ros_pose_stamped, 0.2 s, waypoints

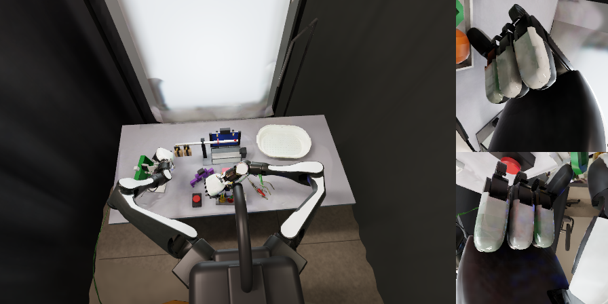R 259 42 79, -47 -16 -87, -5 -98 20, 16, tips 33 90 71, 37 51 75, 25 72 2, 41 69 -11, 56 66 -23. L 465 377 29, 2 3 -100, 100 -7 1, 29, tips 29 -101 73, 31 -49 80, 11 -76 7, 25 -76 -5, 40 -76 -18. Camera -139 41 1219, 50 -3 -87, -5 -100 1
right_pose: {position: {x: 0.2593, y: 0.0415, z: 0.0795}, orientation: {x: 0.965, y: -0.051, z: -0.240, w: 0.093}}
right_gripper: {position: 0.0160}
right_thumb: {thumb_x: 0.0328, thumb_y: 0.0896, thumb_z: 0.0713}
right_index: {index_x: 0.0370, index_y: 0.0513, index_z: 0.0754}
right_middle: {middle_x: 0.0250, middle_y: 0.0717, middle_z: 0.0017}
right_ring: {ring_x: 0.0406, ring_y: 0.0687, ring_z: -0.0106}
right_little: {little_x: 0.0561, little_y: 0.0657, little_z: -0.0228}
left_pose: {position: {x: 0.4652, y: 0.3775, z: 0.0288}, orientation: {x: -0.730, y: -0.683, z: -0.016, w: 0.006}}
left_gripper: {position: 0.0293}
left_thumb: {thumb_x: 0.0288, thumb_y: -0.1005, thumb_z: 0.0733}
left_index: {index_x: 0.0315, index_y: -0.0488, index_z: 0.0804}
left_middle: {middle_x: 0.0108, middle_y: -0.0763, middle_z: 0.0071}
left_ring: {ring_x: 0.0253, ring_y: -0.0764, ring_z: -0.0050}
left_little: {little_x: 0.0405, little_y: -0.0761, little_z: -0.0178}

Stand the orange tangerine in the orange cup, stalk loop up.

right_pose: {position: {x: 0.2760, y: 0.0422, z: 0.1129}, orientation: {x: 0.969, y: -0.021, z: -0.232, w: 0.082}}
right_gripper: {position: 0.0223}
right_thumb: {thumb_x: 0.0328, thumb_y: 0.0891, thumb_z: 0.0711}
right_index: {index_x: 0.0370, index_y: 0.0515, index_z: 0.0753}
left_pose: {position: {x: 0.4631, y: 0.3752, z: 0.0440}, orientation: {x: -0.728, y: -0.686, z: -0.010, w: 0.006}}
left_gripper: {position: 0.0000}
left_index: {index_x: 0.0315, index_y: -0.0480, index_z: 0.0807}
